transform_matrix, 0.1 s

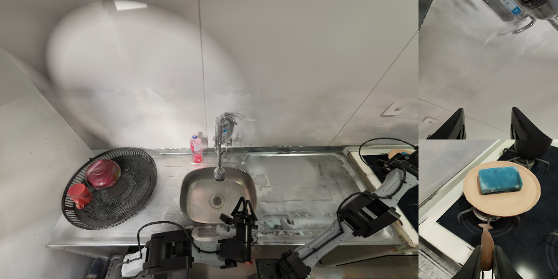R 357 -876 353, 46 -72 -51, -84 -54 1, 11. L 206 -159 328, 98 -16 13, 0 62 78, 39. Camera -59 -40 1013, 66 3 -75, 0 -100 -3
right matrix: 0.282 -0.840 0.463 0.357 -0.426 -0.542 -0.725 -0.876 0.860 0.008 -0.511 0.353; gripper: 0.011
left matrix: 0.203 -0.001 0.979 0.206 0.769 0.620 -0.159 -0.159 -0.607 0.785 0.126 0.328; gripper: 0.039

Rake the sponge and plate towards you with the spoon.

right matrix: 0.276 -0.844 0.459 0.357 -0.421 -0.536 -0.732 -0.877 0.864 0.008 -0.504 0.356; gripper: 0.000
left matrix: 0.202 -0.001 0.979 0.206 0.769 0.620 -0.158 -0.159 -0.607 0.785 0.126 0.328; gripper: 0.040
